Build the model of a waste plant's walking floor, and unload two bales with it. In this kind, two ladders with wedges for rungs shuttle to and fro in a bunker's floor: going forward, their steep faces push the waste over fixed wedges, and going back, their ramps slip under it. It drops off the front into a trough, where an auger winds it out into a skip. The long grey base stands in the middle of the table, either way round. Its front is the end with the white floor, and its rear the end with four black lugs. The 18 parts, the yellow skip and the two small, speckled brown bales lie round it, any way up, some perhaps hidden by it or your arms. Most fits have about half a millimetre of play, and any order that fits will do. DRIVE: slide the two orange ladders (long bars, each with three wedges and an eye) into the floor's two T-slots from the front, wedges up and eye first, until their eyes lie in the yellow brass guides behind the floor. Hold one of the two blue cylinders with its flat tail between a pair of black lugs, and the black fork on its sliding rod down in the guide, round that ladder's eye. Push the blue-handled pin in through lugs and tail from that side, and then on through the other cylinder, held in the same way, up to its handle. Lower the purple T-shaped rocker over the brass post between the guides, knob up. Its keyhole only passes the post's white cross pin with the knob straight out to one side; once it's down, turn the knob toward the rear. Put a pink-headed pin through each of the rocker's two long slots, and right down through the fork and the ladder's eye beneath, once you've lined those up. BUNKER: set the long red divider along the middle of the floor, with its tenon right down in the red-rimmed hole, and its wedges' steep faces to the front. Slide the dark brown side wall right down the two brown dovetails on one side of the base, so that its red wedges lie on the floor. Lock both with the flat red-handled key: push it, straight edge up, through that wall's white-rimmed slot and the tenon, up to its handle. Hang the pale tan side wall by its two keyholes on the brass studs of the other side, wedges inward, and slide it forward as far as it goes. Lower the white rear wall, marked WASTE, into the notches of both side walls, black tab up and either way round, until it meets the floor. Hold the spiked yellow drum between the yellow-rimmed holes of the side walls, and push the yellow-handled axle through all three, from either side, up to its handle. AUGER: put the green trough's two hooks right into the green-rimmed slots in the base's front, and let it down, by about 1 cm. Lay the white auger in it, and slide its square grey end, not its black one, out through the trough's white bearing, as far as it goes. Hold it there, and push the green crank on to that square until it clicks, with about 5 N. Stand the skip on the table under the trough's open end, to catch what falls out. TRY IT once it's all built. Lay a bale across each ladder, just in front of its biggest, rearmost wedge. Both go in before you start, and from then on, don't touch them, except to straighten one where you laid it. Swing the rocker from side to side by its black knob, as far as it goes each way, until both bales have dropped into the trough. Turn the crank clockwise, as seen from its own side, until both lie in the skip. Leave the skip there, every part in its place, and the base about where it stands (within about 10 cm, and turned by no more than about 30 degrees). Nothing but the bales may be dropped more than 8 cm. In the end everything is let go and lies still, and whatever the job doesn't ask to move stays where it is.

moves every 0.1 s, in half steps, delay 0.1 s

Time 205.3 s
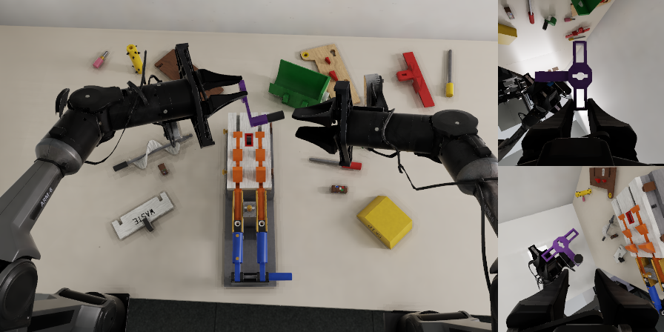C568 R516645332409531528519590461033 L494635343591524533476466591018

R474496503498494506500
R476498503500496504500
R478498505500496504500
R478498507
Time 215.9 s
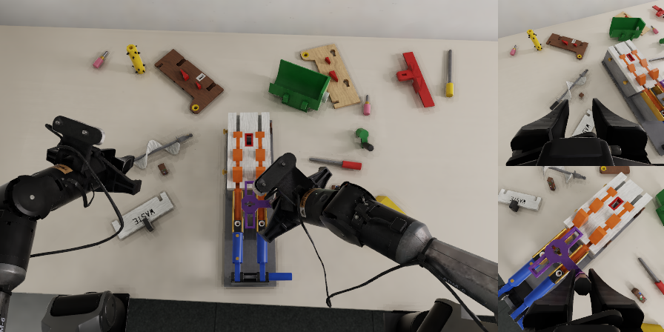C568 R510678308465587535570500571016 L440660324526575561592499461031

hold
hold
hold
hold
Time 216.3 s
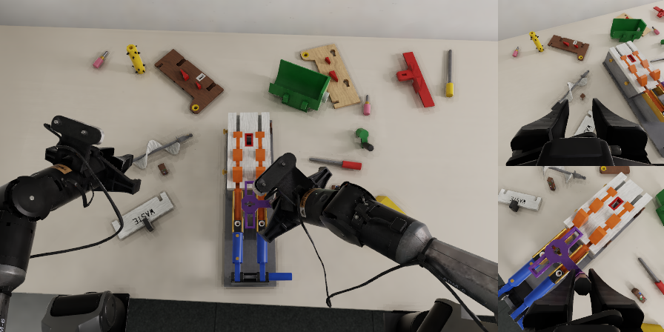C568 R510678308465587535570500571016 L440659324525574562592500462031

R500506500
R500512500
R500516500500500502490
R498510500
R498504500
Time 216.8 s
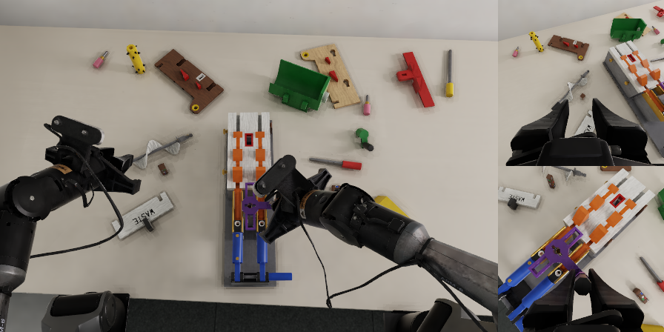C568 R510680308465587535570500571016 L440659324525574562592500461031

hold
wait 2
R500500500
R500502498
R502504496
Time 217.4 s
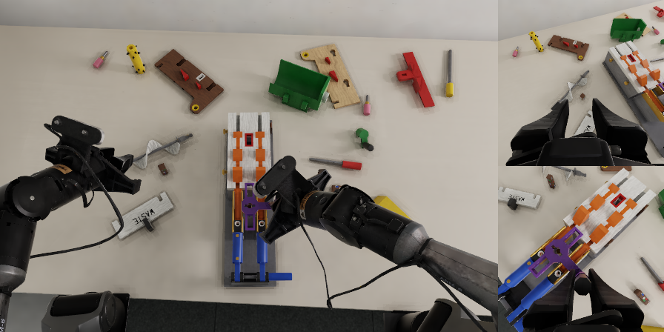C568 R510681308464587535570500571016 L440659324525574562592500462031

R502504496
R500502498
R498502500
hold
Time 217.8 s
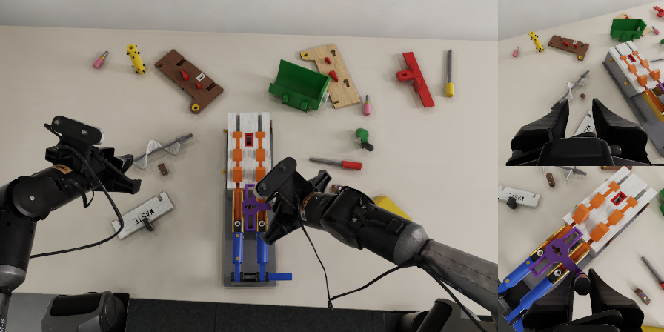C568 R510681307464587535570501571016 L440659324525574562592500462031

R500504500
R500504500
R500506500
R500506500
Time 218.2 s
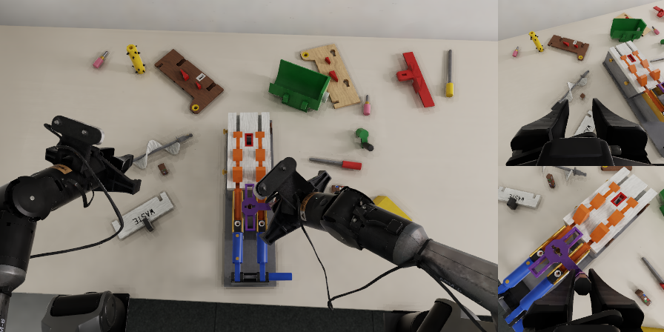C568 R510681308464586535570501571016 L440659324525574562592500462031

R500508500
R500508500
R500510500
R500510500
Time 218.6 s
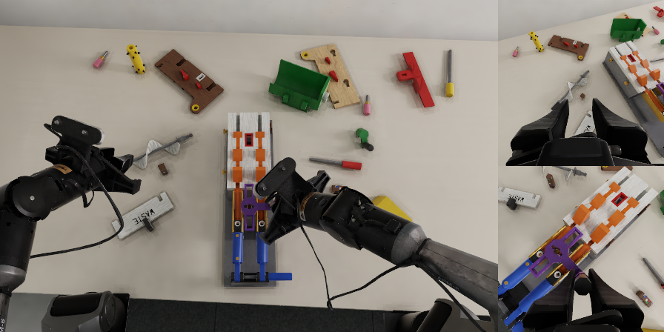C568 R510682308463586535570501571016 L440659324525574562592500462031

R500508498
R500508498
R500508498
R500508498
R500508498
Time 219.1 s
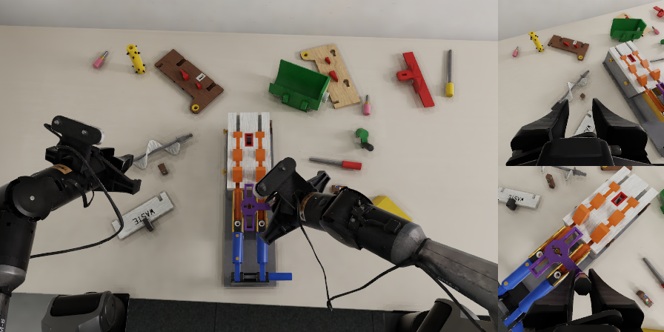C568 R510682308463586535571501571016 L440659324525574562592500462031

R500504498
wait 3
R500504500
R500508498
R500514498
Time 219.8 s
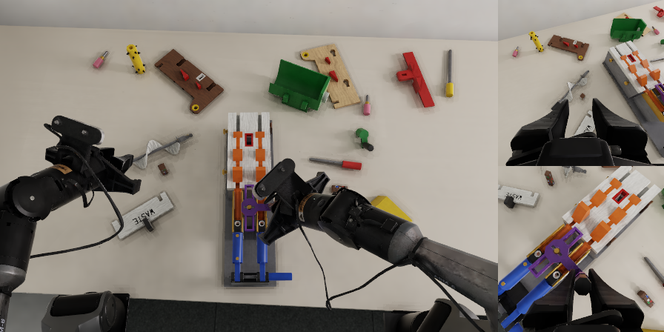C568 R510684308464586535571501571016 L440659324525574562592500462031

R500518498
R500514498
R500508498
R500504498
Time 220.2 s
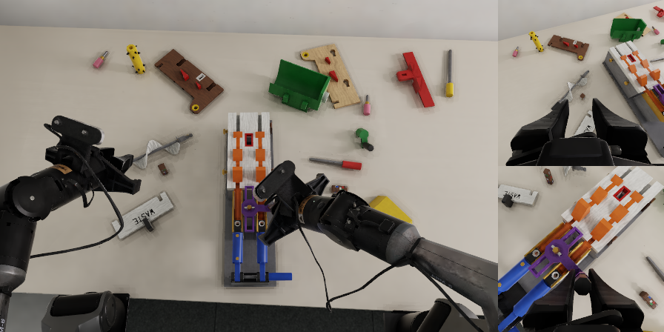C568 R510685308464586535571501571016 L440659324525574562592500462031

R500504498
R500504498
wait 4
R500500492498512498490
R499498486496524498490
R499500482496534500490
R501500482496538500490
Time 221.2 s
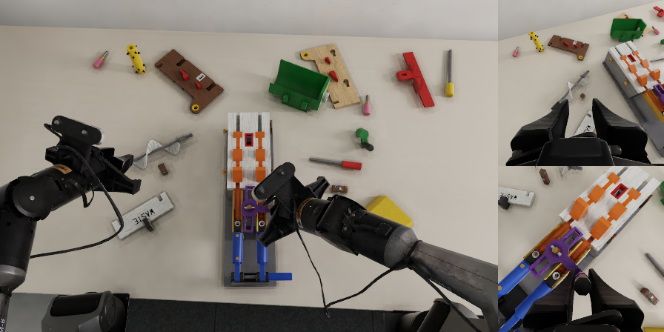C568 R510685307467586538575501566016 L440659324525574562592500462031

R499500482498538500490
R499498482498538498490
R497498484498538498490
R497498484498538498490
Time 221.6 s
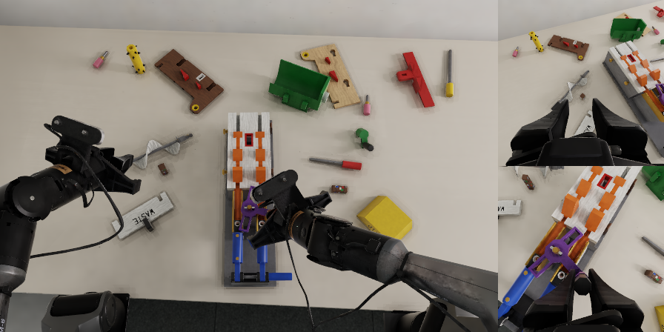C568 R509685304475587543588501548016 L440659324525574562592500462031

R495498486500538498490
R495498486500538498490
R495498488500534500490
R495498490500532500490
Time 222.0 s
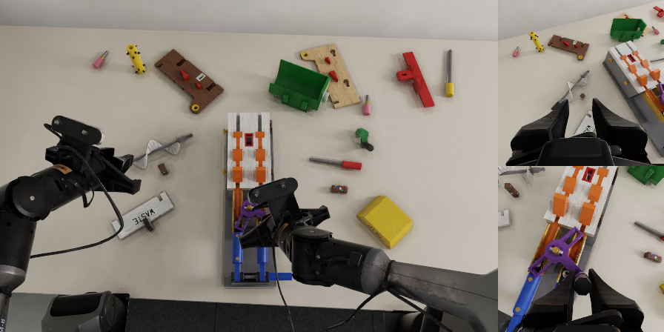C568 R508685302485587547596501529016 L440659324525574562592500462031

R496498492500528500490
R496496492500524498490
R496496494500522498490
R496496494500522498490
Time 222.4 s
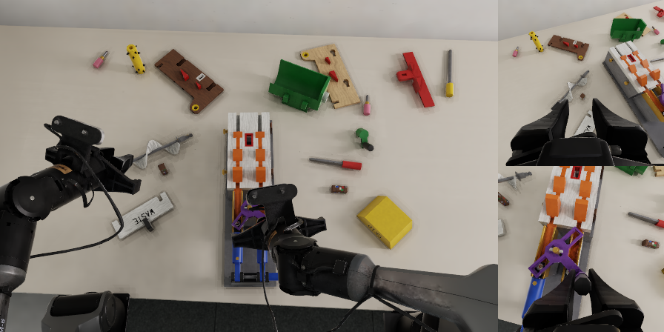C568 R507685300492587549599501515016 L440659324525574562592500462031

R498496496500516500490
R498496498500508500490
hold
R498496500
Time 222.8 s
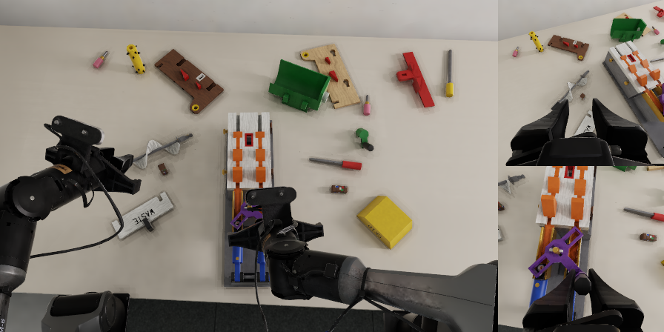C568 R507685299495587550600501508016 L440659324525574562592500462031

R498496500
R498496500
R498496500
hold
hold
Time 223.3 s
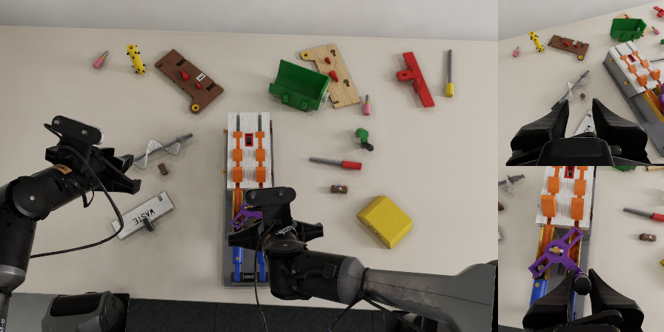C568 R507685299496587550600501508016 L440659324525574562592500462031

hold
hold
hold
R498498502500500500514
R498498502500500500514
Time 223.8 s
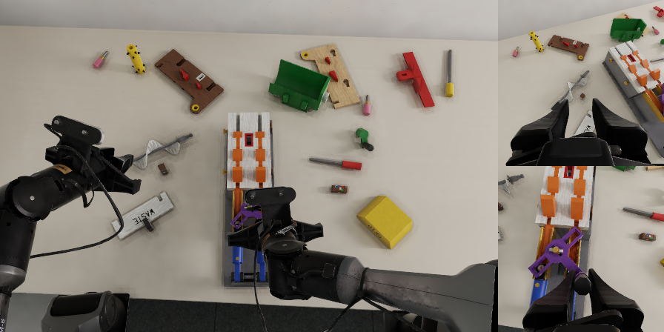C568 R507685299496587550600500507017 L440659324525574562592500462031

R500498502500500500511
R504502504
R504502504
R504502504
R504502504
R504502502
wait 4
R502490496 L495494528500502500500
R501480490 L489488559500504500500
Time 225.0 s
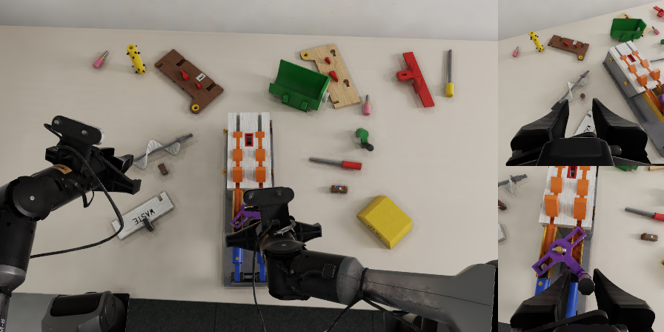C568 R506685299495587549600501508029 L440659324526574562592500462031

R501472486500500502500 L486476579502506500500
R501464484 L481482591
R499458482 L477488591500504498500
R499458482 L475492589500504496500
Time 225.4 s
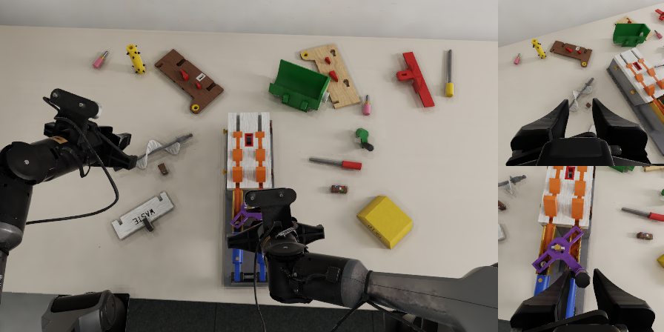C568 R507683298496587549600500508029 L438658335527575560591500459031

R505462476496498506500 L473496590502504496500
R510466471492498508500 L471502588502506496500
R514468469489498511500 L470508584502506498500
R524484465485498515500 L466512580502506498500
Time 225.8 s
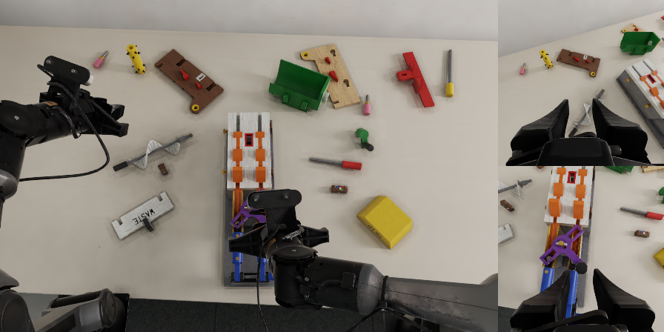C568 R507677295493588548600504508029 L433657350529574560591499458031

R532496464481496521500 L462516578502506496500
R534504464479496525500 L462518576502506496500
R526506471482498529500 L460524574502506496500
R522504471484498533500 L460528572502506496500
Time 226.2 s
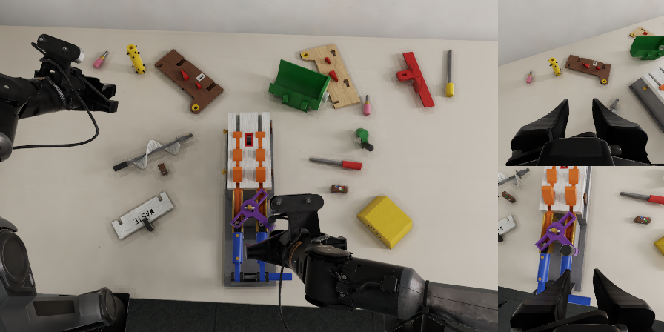C568 R513677289484591539599514508029 L427660363531573561590498456031

R519504473486500533500 L458528570502504496500
R517502477490500535500 L455532566504504496500
R515500479492502536500 L453536565504504496500
R515498481494504536500 L453538563504506496500
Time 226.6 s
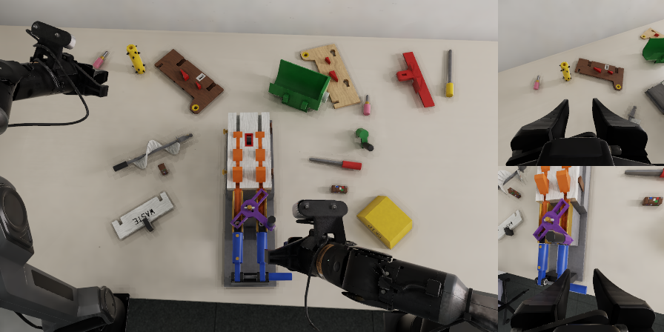C568 R518679285470590532595530505029 L420666374532572561589498455031

R513494485498504536500 L453540559506504498500
R513492487500506538500 L451542557506504498500
R511490489502506538500 L453544555506504496500
R506490494501504526500 L451548553506504496500
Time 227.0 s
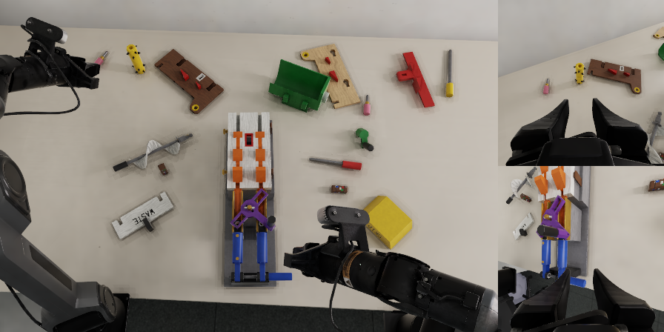C568 R521679283456584531589547501029 L412673384533570563589499455031

R498488498501502516500 L449550549506504496500
R494488500502500508500 L450550547506504498500
R494490500502500506500 L452554543506502498500
R496490500502500506500 L452556543508502498500
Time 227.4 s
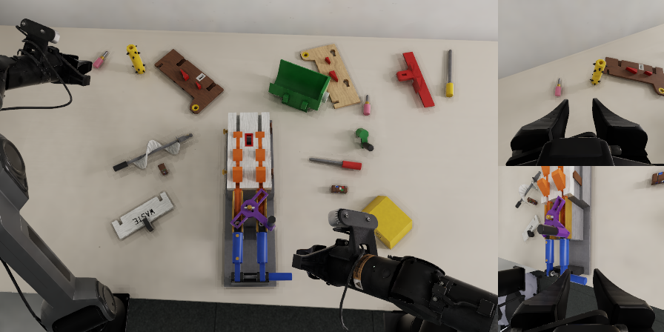C568 R522679282451581532585552499029 L403682392534568565589499454031

R496490502502500506500 L454558540508502496500
R496492500 L458556536508502498500
R498496500 L466548532506502498500
L475540525506502498500
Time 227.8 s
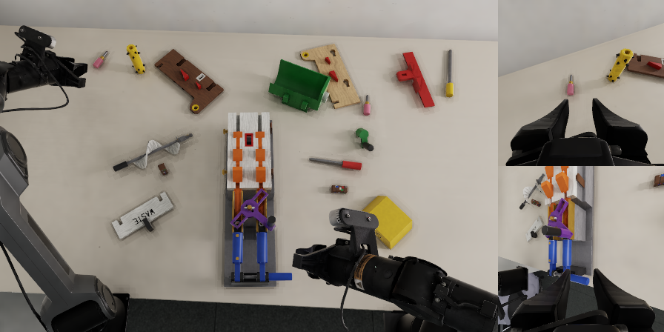C568 R521678282449580532584554500029 L396692398534566567589500454031

L481532523506502498500
L487522517
L493516516
L497512514
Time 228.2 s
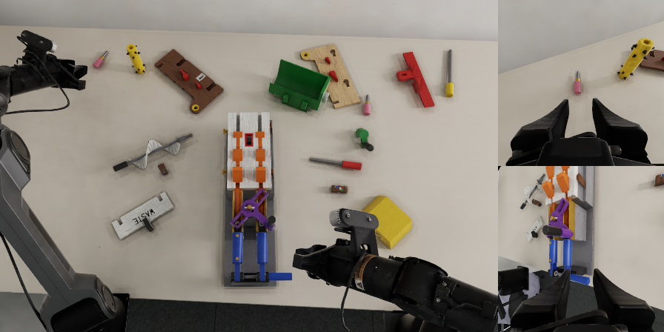C568 R521678282449579532584554500029 L393698401534565568589500454031

L501512514
L503512514
L503512516
L505512518
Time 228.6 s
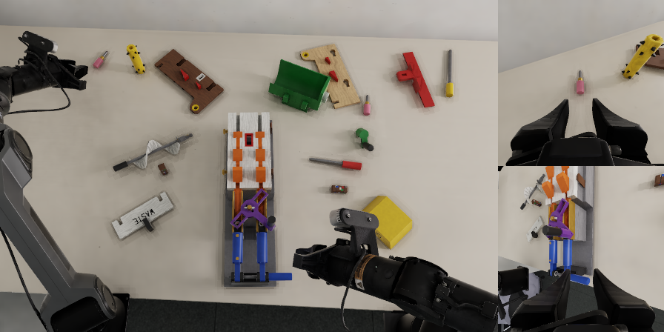C568 R521678282449579532584554500029 L393700403534565568589501454031

L505510516
L505506512
L502504506
L500500504
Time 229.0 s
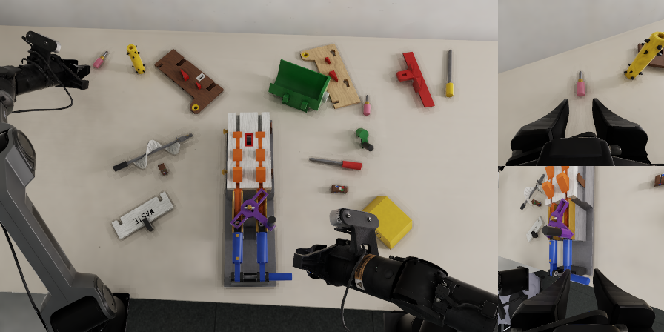C568 R521678282449579532584554500029 L393702404535565568588501453031

L500500504
L500500504
L500500504
L500500504
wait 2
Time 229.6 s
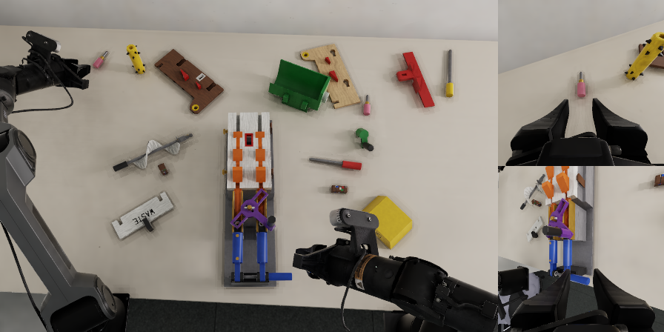C568 R521678282449579532584554500029 L393702405535564568589501454031

L509514512502500498500
L515526521
L515524519
L515524519502502500500
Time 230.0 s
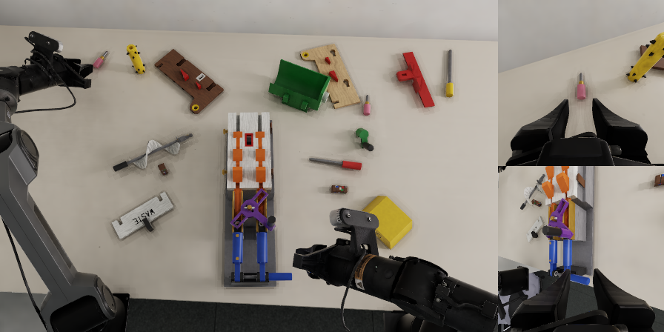C568 R521678282449579532584554500029 L394704406536563568589499454031

L511518519
L505512516
L507512514
L507510514
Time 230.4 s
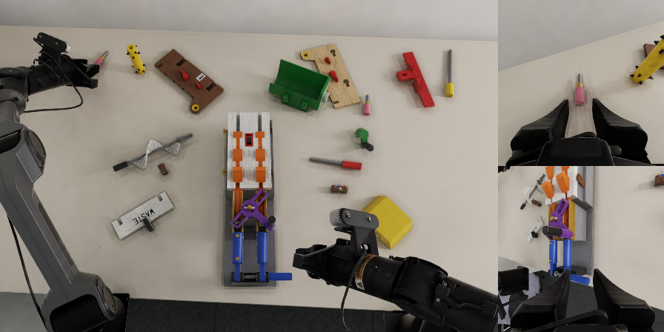C568 R521678282449579532584554500029 L396707409537563569588499453031

L509510516
L509512516
L509512514
L507514512
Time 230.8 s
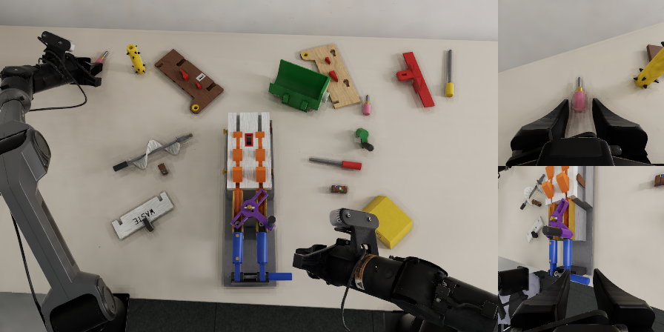C568 R521678282449579532584554500029 L398709411537562569588499453031

L504512508
L502508504
L500504502
hold
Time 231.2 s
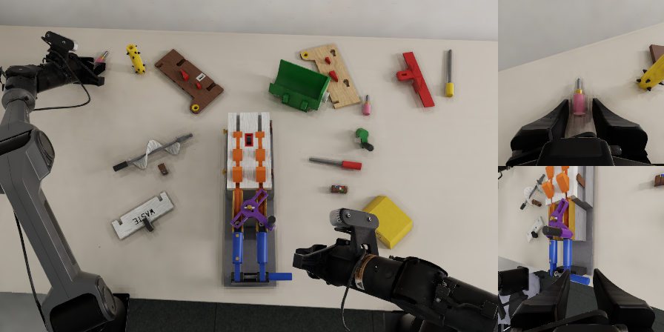C568 R521678282449579532584554500029 L398710413537562569588499453031

hold
L500502500500502502474
L500502500500502502474
L500502500500502502486
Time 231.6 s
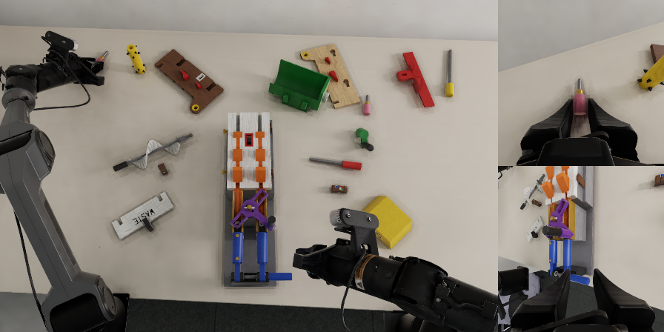C568 R521678282449579532584554500029 L398710413537562569588499453017

L500502498500500502492
L500500498500500500492
L502502498500500500492
L502502498
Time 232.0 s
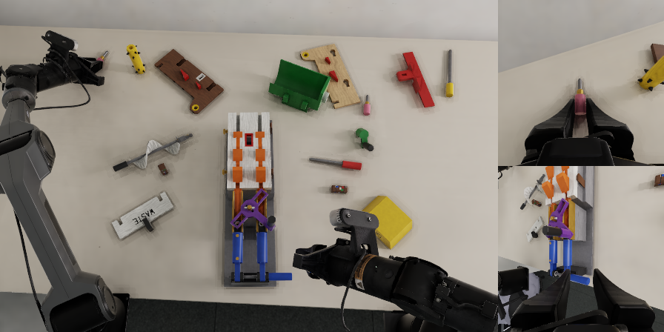C568 R521678282449579532584554500029 L398710413537562569588500453014

hold
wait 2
L500484500
L500466502
L502452500
